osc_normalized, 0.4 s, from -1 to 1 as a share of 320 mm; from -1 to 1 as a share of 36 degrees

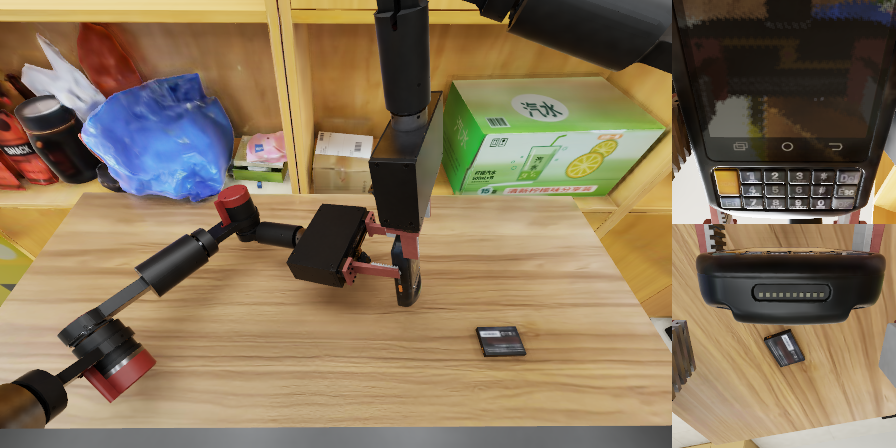R 382 -113 223, -10 -22 -97, 93 -38 -1, 70. L 389 -97 160, -37 -89 28, 92 -38 -1, 69. Base. Head 0 50. Camera 108 -2 559, 64 0 -76, 0 -100 0

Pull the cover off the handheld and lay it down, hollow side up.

[-0.006, -0.012, -0.057, 0.001, 0.013, 0.002, -0.79, 0.000, 0.000, 0.000, 0.000, 0.000, 0.000, -0.49, 0.000, 0.000, 0.000, 0.000, 0.000]
